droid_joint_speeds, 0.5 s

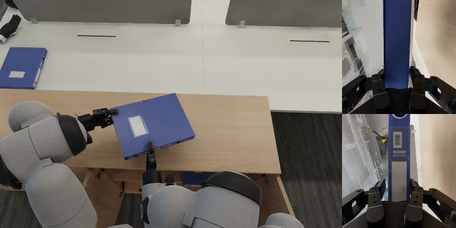R joints 73 24 -4 -144 -119 99 -135, 380 142 560, 99 16 -3, -5 15 -99, 44. L joints 21 37 14 -119 -82 78 -158, 524 298 571, 35 -94 0, 0 0 -100, 40. Camera 51 40 1504, 46 2 -89, 3 -100 0

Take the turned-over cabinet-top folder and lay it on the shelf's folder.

[-0.02, -0.01, 0.01, -0.01, -0.01, 0.01, 0.00, 1.00, 0.00, 0.00, 0.00, 0.00, 0.00, 0.00, 0.00, 1.00]
